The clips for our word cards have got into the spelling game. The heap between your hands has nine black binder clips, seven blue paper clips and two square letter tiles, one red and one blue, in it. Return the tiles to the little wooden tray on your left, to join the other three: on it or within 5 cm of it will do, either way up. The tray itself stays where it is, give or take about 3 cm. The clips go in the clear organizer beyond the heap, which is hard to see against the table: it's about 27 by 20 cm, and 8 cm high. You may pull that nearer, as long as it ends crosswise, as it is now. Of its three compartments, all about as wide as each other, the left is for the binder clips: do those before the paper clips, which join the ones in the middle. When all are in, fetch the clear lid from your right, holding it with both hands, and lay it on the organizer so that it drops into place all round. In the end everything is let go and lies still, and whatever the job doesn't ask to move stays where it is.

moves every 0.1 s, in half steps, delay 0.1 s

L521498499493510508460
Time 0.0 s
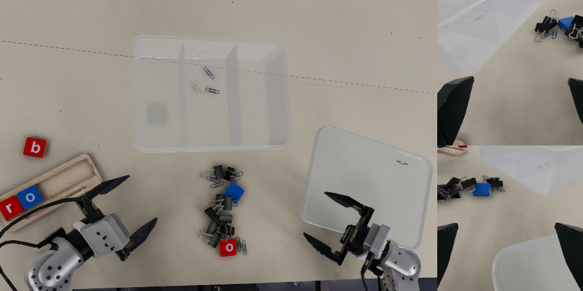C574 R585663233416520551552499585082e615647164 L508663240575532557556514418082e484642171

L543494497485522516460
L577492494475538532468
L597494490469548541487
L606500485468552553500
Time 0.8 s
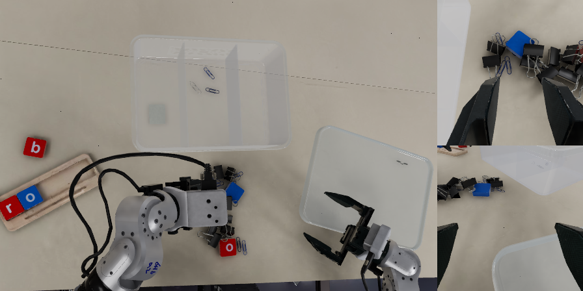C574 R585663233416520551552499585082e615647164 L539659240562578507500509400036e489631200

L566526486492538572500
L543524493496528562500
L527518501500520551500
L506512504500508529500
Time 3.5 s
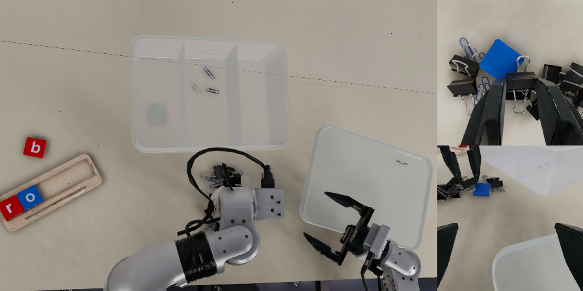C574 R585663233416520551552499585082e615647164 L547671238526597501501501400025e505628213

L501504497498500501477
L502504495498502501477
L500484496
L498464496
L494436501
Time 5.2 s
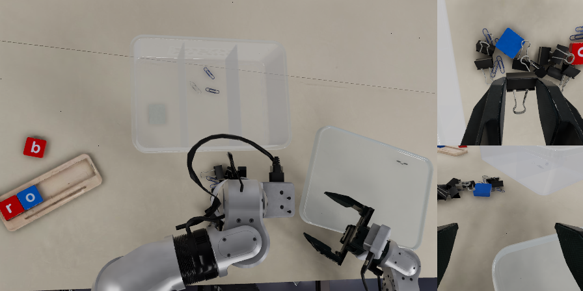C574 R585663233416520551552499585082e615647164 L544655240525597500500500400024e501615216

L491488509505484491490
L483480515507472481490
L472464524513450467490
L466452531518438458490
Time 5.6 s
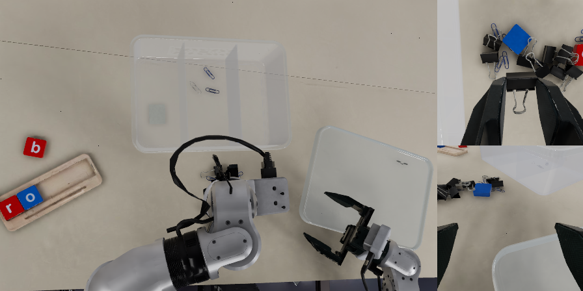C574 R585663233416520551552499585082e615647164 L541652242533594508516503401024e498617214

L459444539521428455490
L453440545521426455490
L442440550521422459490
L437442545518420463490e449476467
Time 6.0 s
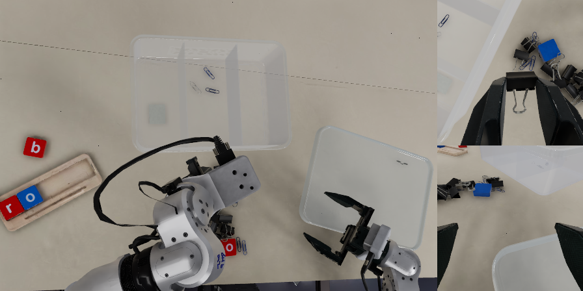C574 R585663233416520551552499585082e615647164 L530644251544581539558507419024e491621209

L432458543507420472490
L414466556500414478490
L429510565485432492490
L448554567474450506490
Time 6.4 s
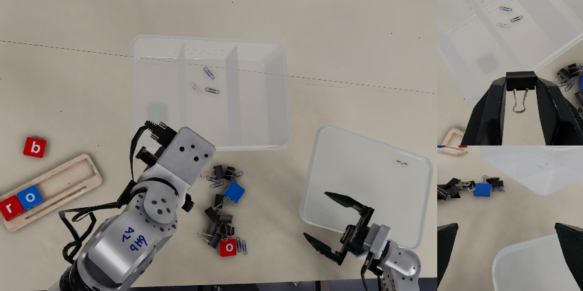C574 R585663233416520551552499585082e615647164 L517639261530576558589500454024e489617208

L466590565469466515490e546468540
L473606559467474518490e563466545
L479604545472484516490
L480600534478488515490
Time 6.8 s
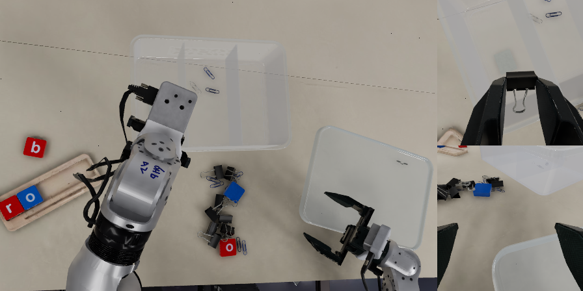C574 R585663233416520551552499585082e615647164 L516654272519587546595497467024e498613214

L474582524490492511490
L477566517495496509490
L487536510501498506490
L499514507501500506490
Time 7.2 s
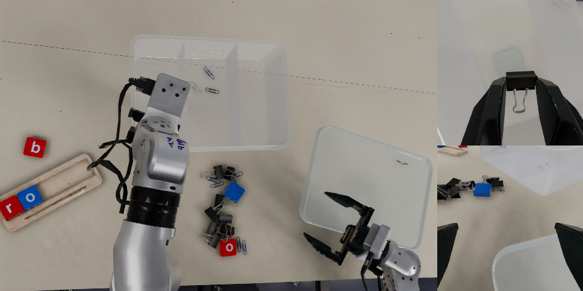C574 R585663233416520551552499585082e615647164 L515666275514590542596498471024e508614218

L502500504503500505514
L498500501500500504508
L497500499499502503505
hold
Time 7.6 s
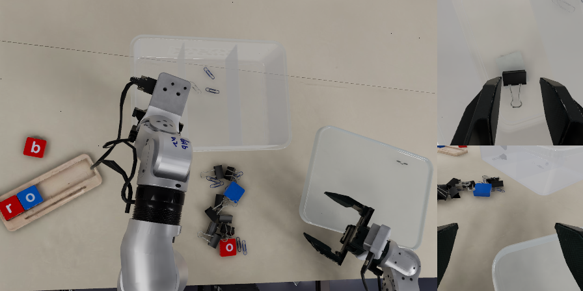C574 R585663233416520551552499585082e615647164 L515667275513590542596499472032e509614218

hold
hold
hold
hold
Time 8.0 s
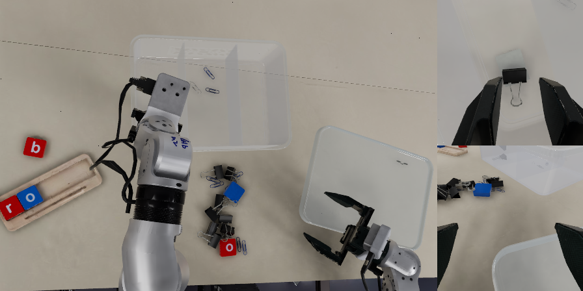C574 R585663233416520551552499585082e615647164 L515667275513590542596500472032e510614218

hold
hold
hold
L505478497
L508456494
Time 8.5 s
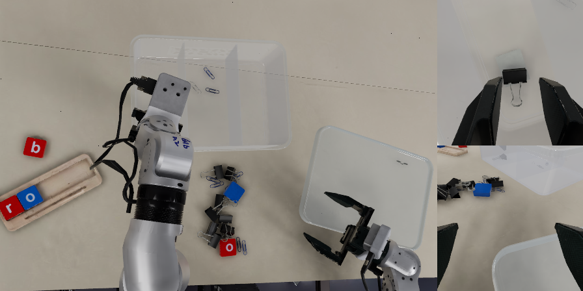C574 R585663233416520551552499585082e615647164 L515664275511590543596502471032e507613218

L508430485503500496500
L509418478506500495500
L515406457521502488500
L521404441536504483500
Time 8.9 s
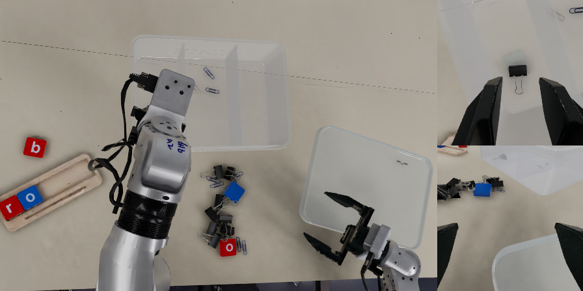C574 R585663233416520551552499585082e615647164 L514654272509588547596504473032e500614214

L538408422551512476507
L555410414558518473507e420562414
L563442404554520474500e422544406
L576474400545522479500
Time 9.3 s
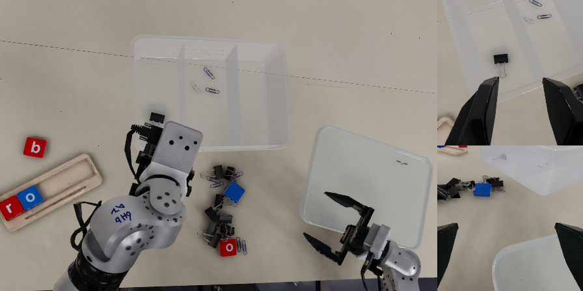C574 R585663233416520551552499585082e615647164 L517643258521569569595503468038e488627202

L593504396532526478500
L575506407530520484500
L563522413521516492500
L555538416509512500500
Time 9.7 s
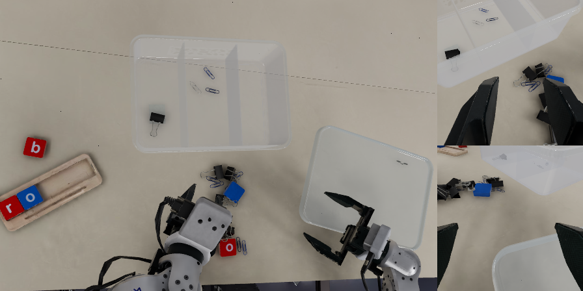C574 R585663233416520551552499585082e615647164 L535648237540555573588499453038e485637189

L550560419493510508500
L548576420480510514500
L536572432478508515500
L526564443478506515500
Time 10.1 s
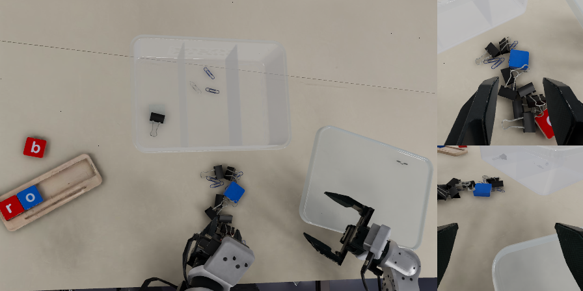C574 R585663233416520551552499585082e615647164 L543657226541561567585500448038e489643186

L511542466485502511500e506506495
L502524481492500506500e496498497
L496510491
L497506493
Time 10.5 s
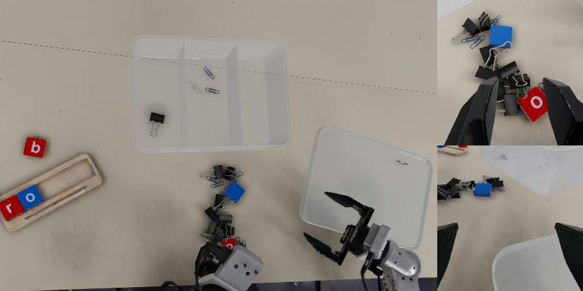C574 R585663233416520551552499585082e615647164 L545661223539566564585501447038e491645186

L497506493
L497506493
L497504495
hold
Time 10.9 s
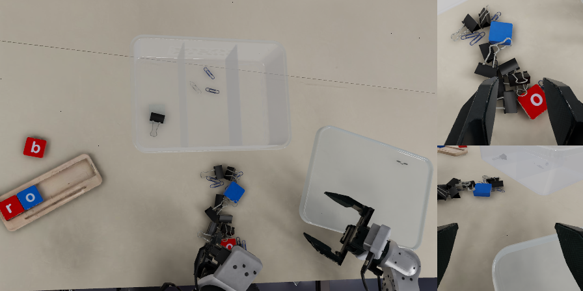C574 R585663233416520551552499585082e615647164 L545662222539567563585501447038e491645185

hold
hold
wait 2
L507522510
L514546520
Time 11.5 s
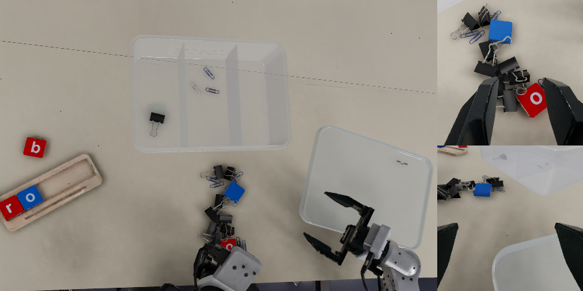C574 R585663233416520551552499585082e615647164 L545663222539567563585500447038e491646184

L511558519
L506556513
L503534505
L504518503
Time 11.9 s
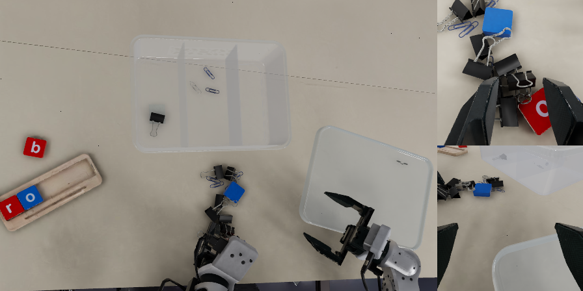C574 R585663233416520551552499585082e615647164 L546672225538567563585501448038e492647181

L504506500500502500462
L504504498498502501462
L504502498498502501474
L504502498497502499474
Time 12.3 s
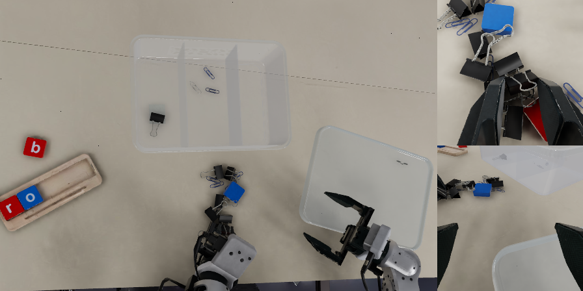C574 R585663233416520551552499585082e615647164 L546672225538567564585501448027e492647181

L504502498499502498474
L503482496
L501462497
L499434503
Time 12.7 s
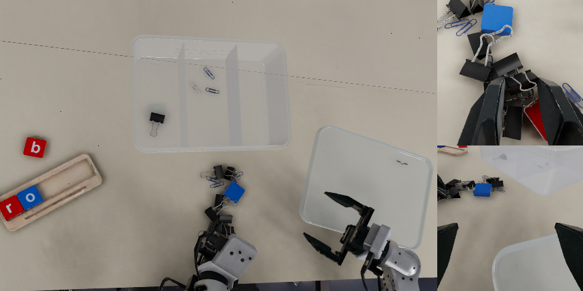C574 R585663233416520551552499585082e615647164 L546670225538567563585501447027e493647183

L494418507
L489428510
L485446510
L487472506e475464527
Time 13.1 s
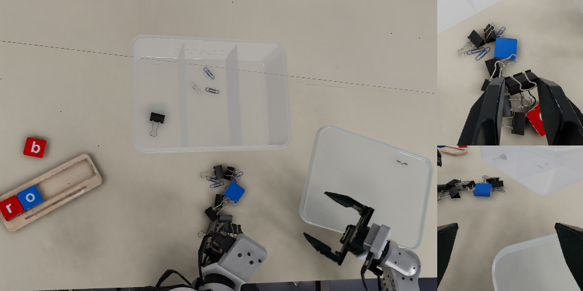C574 R585663233416520551552499585082e615647164 L545658228539567564584502446027e492644190

L495488504e481474516
hold
L504498498
L499496503
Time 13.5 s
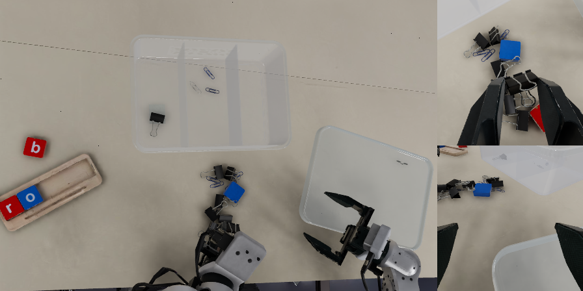C574 R585663233416520551552499585082e615647164 L544656228539567563585500447027e490640193

L499496503
hold
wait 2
L486486518504500498490
L471472536507500497490
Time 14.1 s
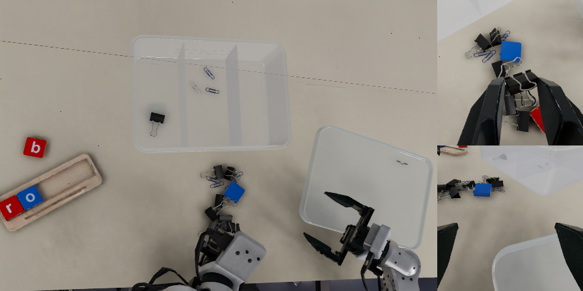C574 R585663233416520551552499585082e615647164 L544655228540567563585500447027e488638193

L448456562509498496490
L436444579510498493490e451434499
L425438589505498496490e455422508
L420438593499496498490
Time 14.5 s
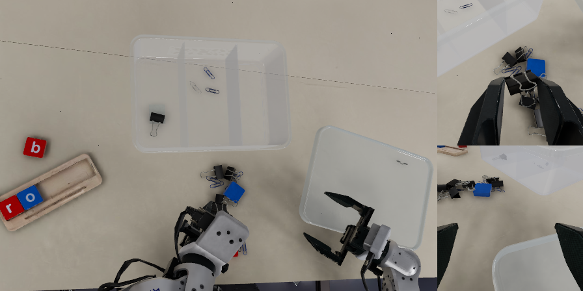C574 R585663233416520551552499585082e615647164 L533647240541563566584501446027e483629195

L415448596484496508490
L405460598472496516490
L409508594458494524490
L415558587450490530490
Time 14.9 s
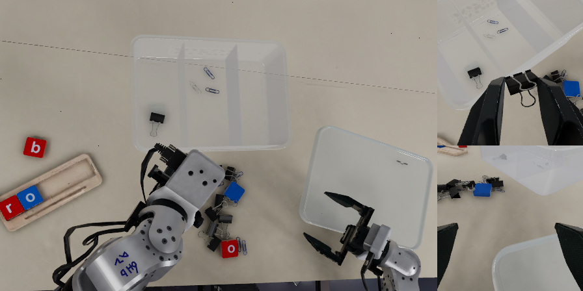C574 R585663233416520551552499585082e615647164 L522637258539571558583500444027e485615204

L435598573452490534490e568452565
L448614562458490533490
L462612547470492525490
L463598539482492522490
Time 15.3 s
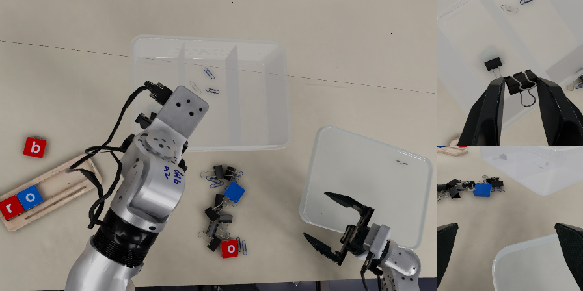C574 R585663233416520551552499585082e615647164 L518655269527589536583497445027e497610214

L468574531493494514490
L472556524501494511490
L480526518504496509490
L494508510503498507490
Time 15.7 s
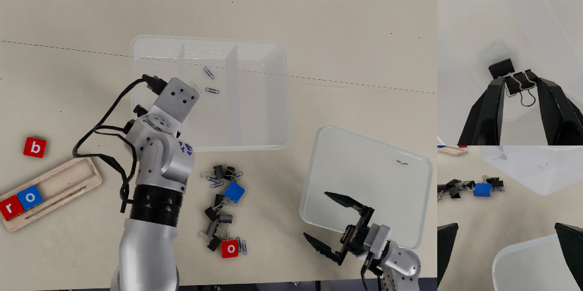C574 R585663233416520551552499585082e615647164 L517667272523592533584498446027e508613218

L494496505503498505514
L494492505503498505508
L493494503502498504506
L493494503
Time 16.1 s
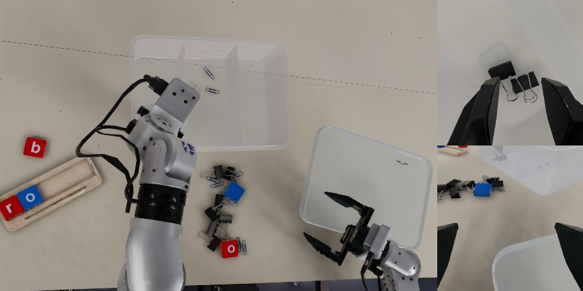C574 R585663233416520551552499585082e615647164 L517668273522592533585499447035e509614218

L494494505
L491496504
L493494503
L497496504
